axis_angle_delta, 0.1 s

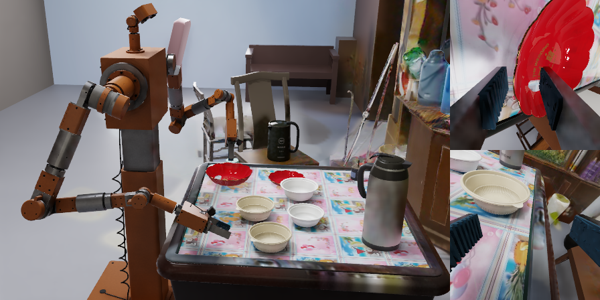R 376 -391 86, 92 0 -40, 12 -95 28, 88. L 328 312 72, 8 -55 -83, 14 -82 56, 30. Camera 518 -1777 871, -10 93 -34, 99 10 0

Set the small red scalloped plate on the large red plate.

right position: 0.0 -0.1 -0.2; rotation: -0.38 0.92 0.05 0.1
left position: 6.1 0.6 1.8; rotation: -0.83 -0.53 0.17 1.1; gripper: 2.0
